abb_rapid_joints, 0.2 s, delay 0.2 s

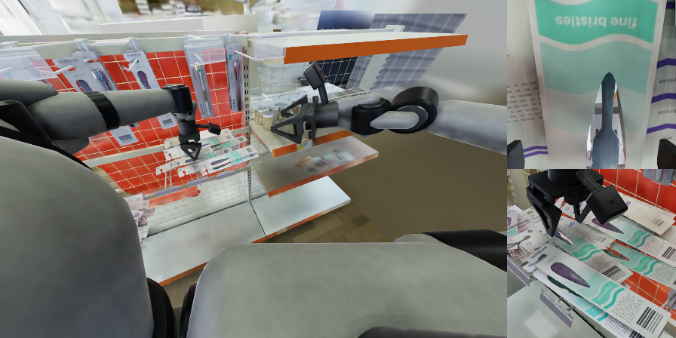R joints 40 115 85 -141 116 15 -18, 436 -12 1022, 37 88 -31, 92 -39 0, 89. L joints -68 53 -64 -94 -4 49 -83, 514 288 846, -10 5 -99, -94 -33 7, 62. Torso joints 619. Base. Camera 64 61 1222, 69 0 -72, -1 -100 0
T_ROB_R: MoveAbsJ [40.0,115.3,84.6,-141.2,116.2,15.4,-17.9], vmax, fine, tool0;
T_ROB_R: g_MoveTo 89.0;
T_ROB_L: MoveAbsJ [-68.4,53.4,-63.6,-93.6,-4.3,48.9,-82.8], vmax, fine, tool0;
T_ROB_L: g_MoveTo 61.9;
Set_torso [618.9];
Set_base [0.0,0.0,0.0];

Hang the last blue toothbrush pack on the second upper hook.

T_ROB_L: MoveAbsJ [-67.1,53.1,-63.4,-93.2,-4.2,48.7,-81.9], vmax, fine, tool0;
T_ROB_L: g_MoveTo 62.7;
